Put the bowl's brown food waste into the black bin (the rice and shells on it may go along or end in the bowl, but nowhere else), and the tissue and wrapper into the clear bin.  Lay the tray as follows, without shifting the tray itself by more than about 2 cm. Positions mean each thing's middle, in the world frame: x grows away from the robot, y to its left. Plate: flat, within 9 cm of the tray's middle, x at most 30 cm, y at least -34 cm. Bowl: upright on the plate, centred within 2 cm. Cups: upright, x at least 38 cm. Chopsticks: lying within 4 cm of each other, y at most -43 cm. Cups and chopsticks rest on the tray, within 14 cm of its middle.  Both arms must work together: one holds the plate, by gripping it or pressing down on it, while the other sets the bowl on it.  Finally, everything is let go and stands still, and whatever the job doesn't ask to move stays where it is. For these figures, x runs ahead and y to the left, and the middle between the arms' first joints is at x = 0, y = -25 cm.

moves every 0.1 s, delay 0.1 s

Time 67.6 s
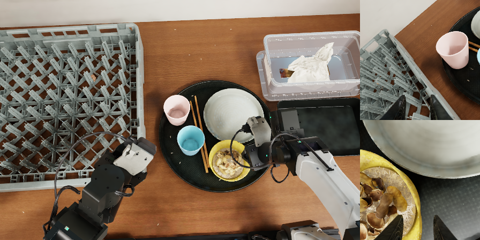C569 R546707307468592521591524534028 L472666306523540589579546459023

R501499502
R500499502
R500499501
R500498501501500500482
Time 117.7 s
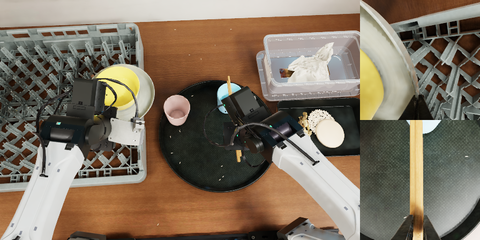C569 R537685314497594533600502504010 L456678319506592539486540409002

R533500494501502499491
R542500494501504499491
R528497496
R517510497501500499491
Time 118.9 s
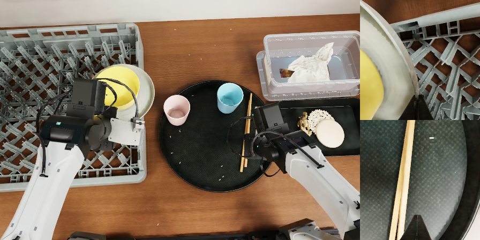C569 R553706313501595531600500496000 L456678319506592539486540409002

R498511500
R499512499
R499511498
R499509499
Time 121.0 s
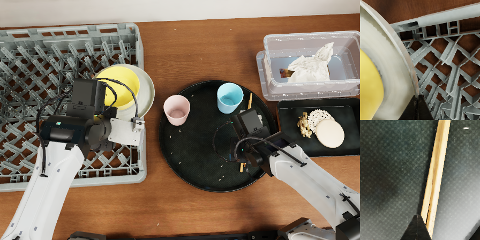C569 R544708311501595530600500495000 L456678319506592539486540409002

R493507507502504500500
R496505505502503499500
R499505503
R500505502
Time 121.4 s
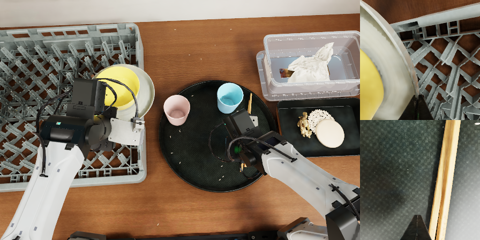C569 R542711312502595531600501492000 L456678319506592539486540409002

R502508501
R502509500
R503509499
R503508499
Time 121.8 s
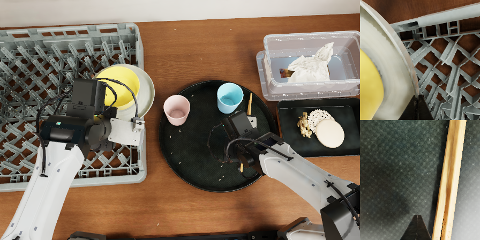C569 R541713313502595532600501491000 L456678319506592539486540409002

R502505499
R502502500
R502500501
R502500501
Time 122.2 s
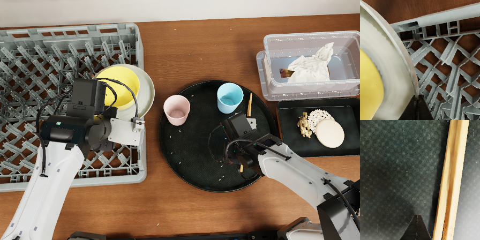C569 R542715312502595531600500491000 L456678319506592539486540409002

hold
R502500501
R502500500
R502500500
R502500501
R502500501
R502500501
R502500501
R502499501
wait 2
R506500502500503499500
R511500504500505499500
R515500505500506500500
R518499506500507500500
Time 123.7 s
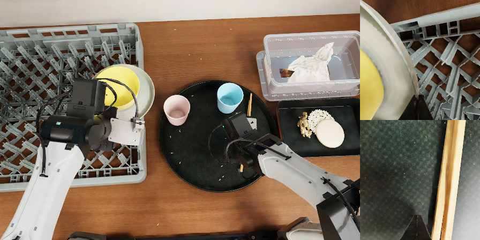C569 R543715313503595531599500489000 L456678319506592539486540409002

R517499505500507500500
R514499504500505500500
R511499503500504500500
R510499503500504500500
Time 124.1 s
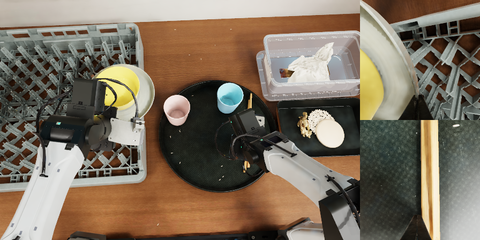C569 R547715314505595531598500483000 L456678319506592539486540409002

R510499503500504500500
R508499502500503500500
R508499502500503500500
R508499502500503500500
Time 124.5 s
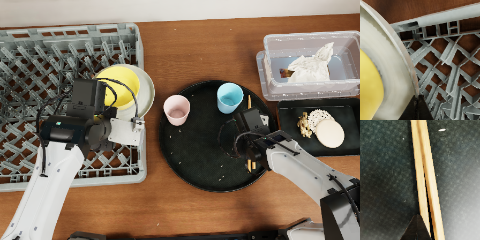C569 R549715315506595531598500479000 L456678319506592539486540409002

R507499502
R505499501
R503499501
R503499500
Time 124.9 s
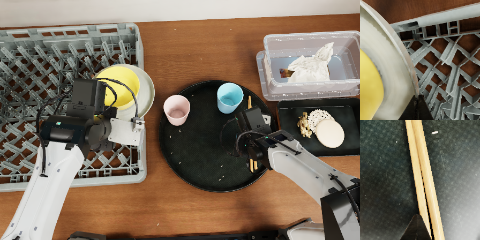C569 R550715315507595531598500478000 L456678319506592539486540409002

R503500500
R503499500
R503500500
R503499500
R503500500
R503499500
R503499500
R503499500
R503499500
R503500500
R503499500
R502499500
hold
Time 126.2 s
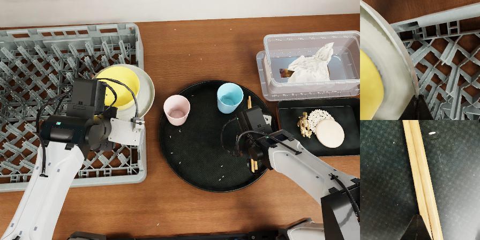C569 R551715315507595531597500477000 L456678319506592539486540409002

hold
hold
hold
hold
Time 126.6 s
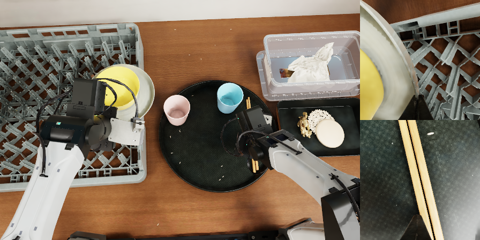C569 R551715316507595531597500477000 L456678319506592539486540409002

hold
hold
R497490506503500501500
R495481511506500502500
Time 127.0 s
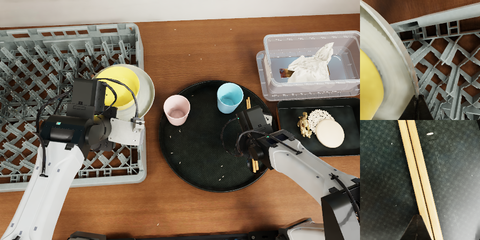C569 R551715315507595531597500477000 L456678319506592539486540409002

R490458510506500502500
R486437507506500502500
R471428517505501504514
R457430525503501506507
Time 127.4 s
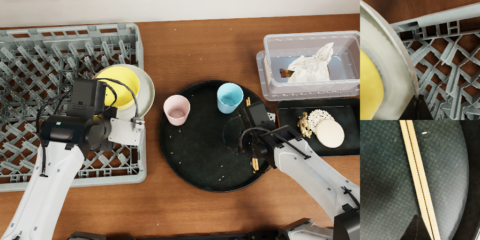C569 R550704314508595529597499477002 L456678319506592539486540409002

R453451528500503507507
R453471526496504507500
R454483522493504507500
R463488517495503507500
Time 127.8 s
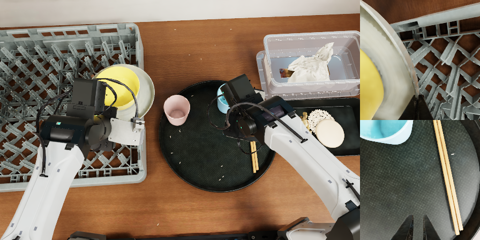C569 R540689320505596528597501477010 L456678319506592539486540409002

R462487517496502507508
R459485517494502507508
R452484521494502508500
R460489517495502507500
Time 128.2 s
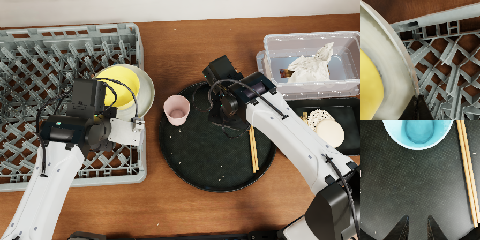C569 R528684326502598519597503474018 L456678319506592539486540409002

R460490515495502507507
R458489516493502507507
R454489518493501507500
R459493515494501507500
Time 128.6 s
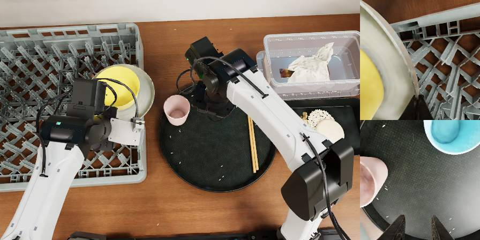C569 R518680331499599512596505472024 L456678319506592539486540409002

R468504510495501505500
R476512506495501504500
R481516503495501502500
R483516502495500501500
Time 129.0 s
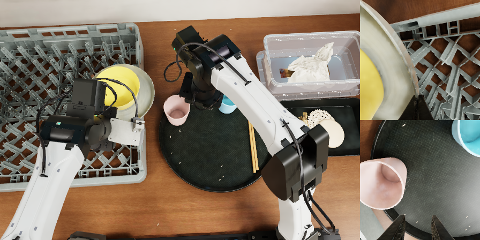C569 R511681335496600507595506471024 L456678319506592539486540409002

R484512502496500501500
R485510502497500502500
R485509501497500502500
R486509501497500501500
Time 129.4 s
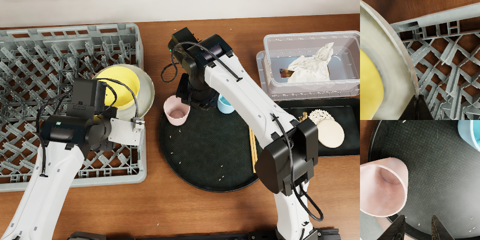C569 R510685336496600503595504470024 L456678319506592539486540409002

R485510501497500501500
R486509501
R488507500
R489504500
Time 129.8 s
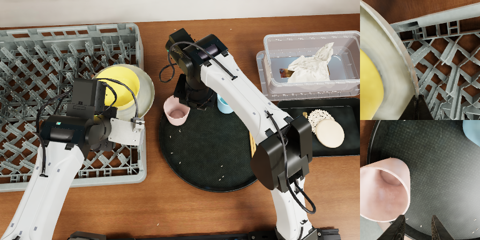C569 R508687336497600501595503470024 L456678319506592539486540409002

R489503500
R490503499
R490503500
R490503500
R490503500
R490503500
R490503500
R490503500
R490503500
R490503500
R490503500
R489503500
R491503499
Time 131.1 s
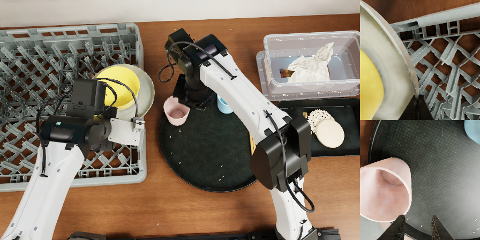C569 R508688336497600500595503469024 L456678319506592539486540409002

R493502499
R493502500
R494502500
R494502500
R494502500
R494502500
R494502500
R494501499
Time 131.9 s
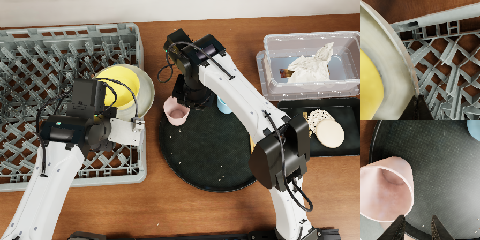C569 R507688336496600500595504470024 L456678319506592539486540409002

R496501499
R497500500
R498500500
R498500500
R497509502
R497516503
R497521503
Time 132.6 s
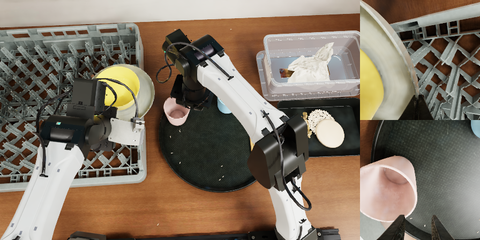C569 R506688337495600501595505470024 L456678319506592539486540409002

R500524498
R500523497497500499500
R501520497497500499500
R501518497
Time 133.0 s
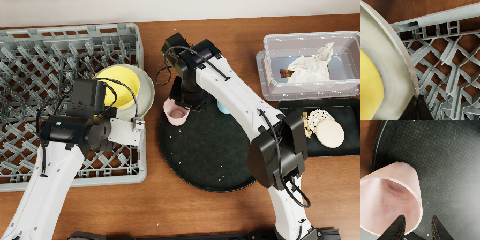C569 R505693337495600501595505470024 L456678319506592539486540409002

R501517497
R501517497
R501517497
R501514496
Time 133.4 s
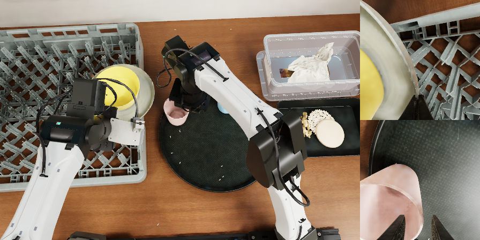C569 R505696338495600501595505470024 L456678319506592539486540409002

R501512496
R501510497
R501509497
R501509497
R501509497
R501509497
R501509497
R501509497
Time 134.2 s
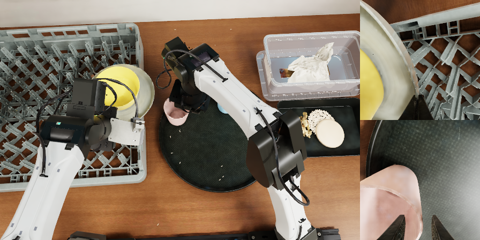C569 R505697337495600500595505470024 L456678319506592539486540409002

R501507497
R500504498
hold
hold
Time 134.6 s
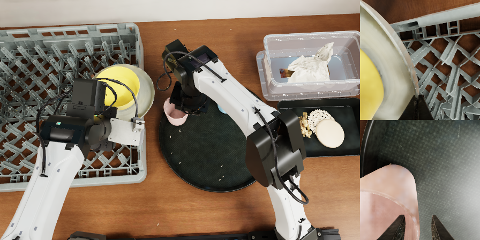C569 R505699337496600499595504470024 L456678319506592539486540409002

hold
R500501500500500500485
R500501500500500500485
R500501499500500500493
hold
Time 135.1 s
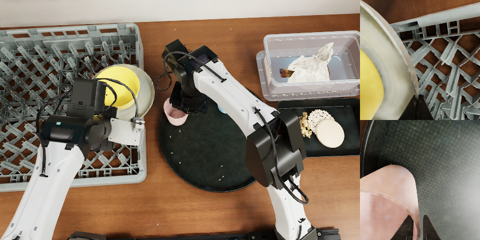C569 R505699337495600499595504470010 L456678319506592539486540409002

hold
hold
R500499500500500500490
R500499500500500500490
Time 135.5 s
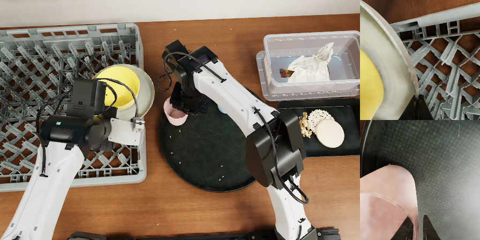C569 R505699337496600499595504469008 L456678319506592539486540409002

R500499500500500500495
R500499500500500500495
R500499500500500500495
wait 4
R498487503503500502495
R496476507506500503495
R501463508505505503495
R506451509505510503495
R512460512505517503495
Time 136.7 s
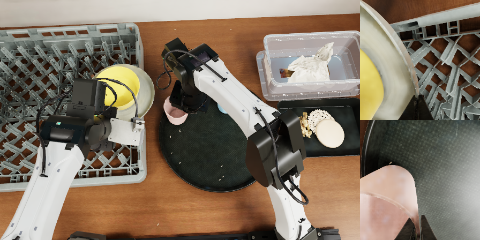C569 R505696336496600499595504468006 L456678319506592539486540409002

R517474514504522502495
R524483515503527501495
R527485516503529501495
R526493515503528500495
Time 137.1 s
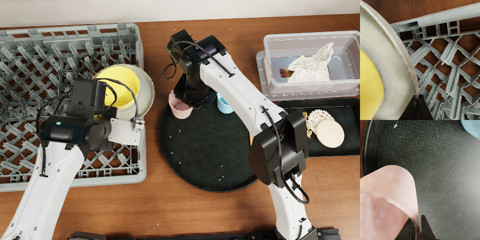C569 R509692339496600498586503450006 L456678319506592539486540409002

R525499511502526500495
R521500508502521499495
R515500506503514500495
R510499506505508500495
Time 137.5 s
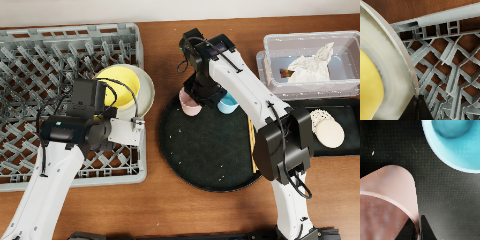C569 R515696341497600497572500431006 L456678319506592539486540409002

R508499504504505500495
R508495504504503500495
R508494505505503500495
R508497505504502500495
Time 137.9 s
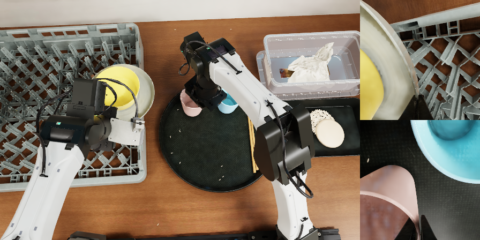C569 R515699341496600498569501428006 L456678319506592539486540409002

R509500504504502499495
R509502504503502499495
R509502504502502499495
R509502504502502498495
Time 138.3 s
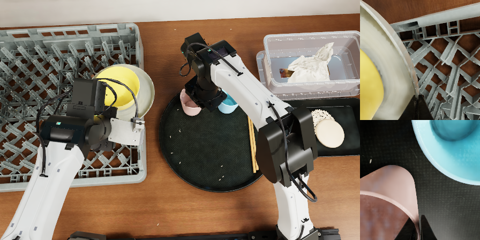C569 R515699341495600500569503428006 L456678319506592539486540409002

R509501504502502498495
R509501504502502498495
R509502504
R509501504
R509501504
R509501504
R509501504
R509501503501502498525
R509501503501501498525
R509501504501501498516
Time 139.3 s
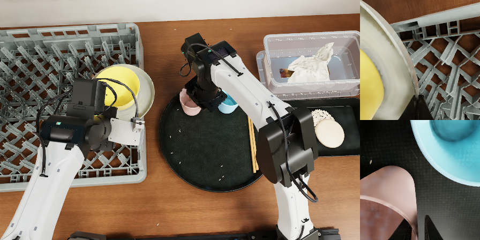C569 R515700341495600500569503427021 L456678319506592539486540409002

R507499504
R506499504
R505499503
R504487507504501500500
R502476510507501502500
R504462509507501502500 L511501494
R507448507508501502500 L522501488
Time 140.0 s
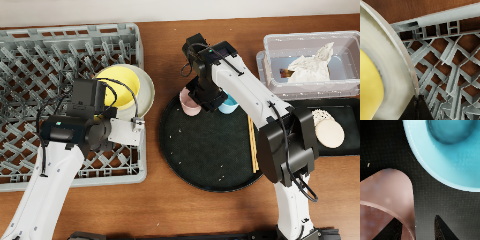C569 R516700342496600500568503427029 L456678319506592539486540409002

R509437507509501502500 L531501482
R508444508509500502500 L523501484
R519453505511500502500 L520500483501496500499
R531462500512500500500 L521501483501496501499
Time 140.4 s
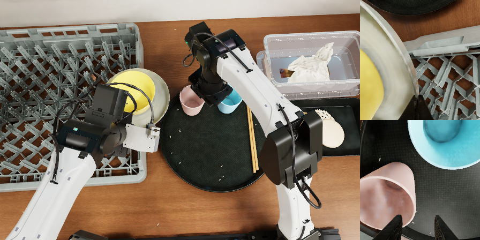C569 R517689342495600501568504426029 L466678315509592539483540410002

R543465493511500499500 L527502479500496501499
R535471495510499499500 L519502484500496501499
R535476494510498498500 L517502485500495501499
R538480493509497497500 L519501484501495501499
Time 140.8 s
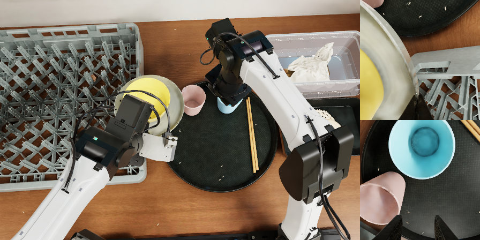C569 R528681340494599510566511425029 L476678310509592539482540410002

R545480490509497497500 L525501481501496501499
R537479494510498498500 L518501486501495501499
R529480495509497498500 L519501486501494501499
R524483495507497498500 L524501485501494502499
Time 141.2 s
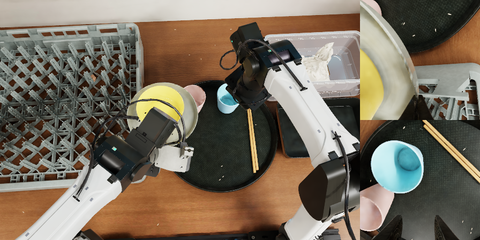C569 R539678337495599516565515426029 L485679304509592539482540410002

R523486495506497497500 L529501485501495502499
R525485495507497497500 L532497487502495501499
R525484495508497498500 L534494488504494500499
R524484495507498498500 L533494489504494499499
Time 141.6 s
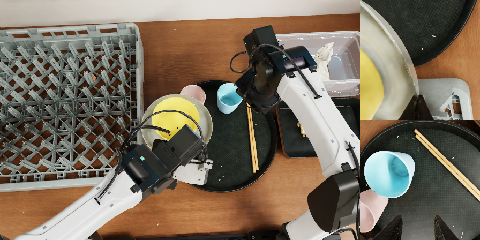C569 R545677335496598519566517427029 L495681297507593536480537409002

R524484495507498498500 L532500490504494499499
R524485495507498498500 L532505491504494500499
R524486494507498498500 L531507492504494500499
R524485494507497498500 L527516498505494500499
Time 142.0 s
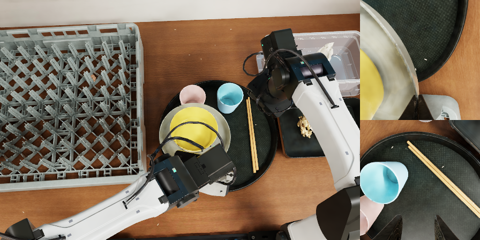C569 R551675334497597523566519427029 L505682291507593536481537409002

R523485494507497498500 L523523503505495499499
R522486494507497498500 L516527505505496500499
R522486493507497498500 L507536504503497503499
R522486493506497498500 L501542504502497504499
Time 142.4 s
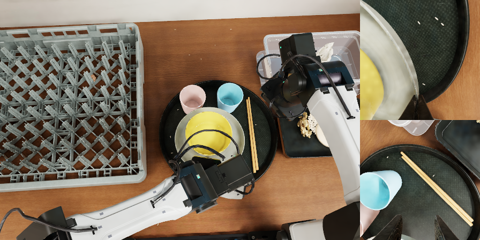C569 R559673332498596528566522428029 L516690291510592538485540409002

R520486494506497498500 L498540504502498505499
R519487494506497499500 L495535503502498505499
R518487494506497499500 L495530503503499504499
R517487494506497499500 L495526504503499504499
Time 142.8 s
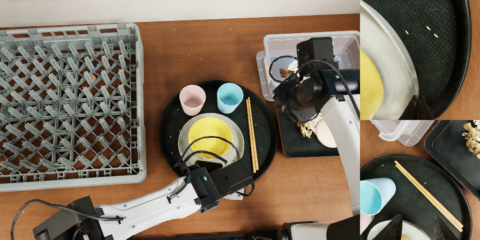C569 R566671330500595531566523429029 L518702291510592538486539409002

R512488495506496499500 L493520503503499505499
R510489495505496500500 L492517503503499505499
R509490496505497500500 L493515503503499504499
R509490497505497500500 L493515503503499504499
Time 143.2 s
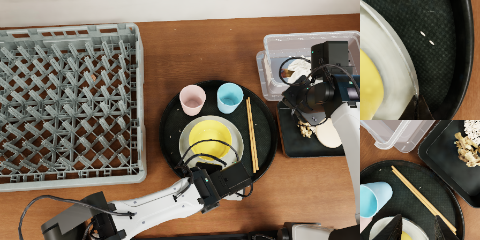C569 R570670329500594534567525430029 L519707292509592538486539409002

R508490496505497499500 L492515502502499504499
R508490496504497499500 L492514502502499504499
R508490496504497500500 L492514503502499504499
R508490497504497500500 L493513503502499504499
